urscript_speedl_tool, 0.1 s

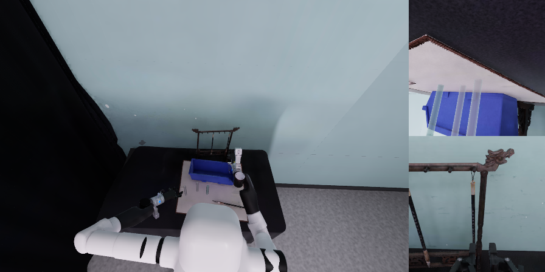R 224 994 739, -2 18 98, 100 1 2, 18. L -151 1152 506, 70 44 56, -67 15 72, 37. Camera 1262, 2 75 66, 100 -2 0

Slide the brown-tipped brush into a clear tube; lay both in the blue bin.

speedl(in_tool([0.000, 0.000, 0.000, 0.00, 0.00, 0.00]), a=5) # right
rq_move(195) # right
speedl(in_tool([-0.010, -0.021, 0.002, 0.01, 0.00, 0.13]), a=5) # left
rq_move(122) # left
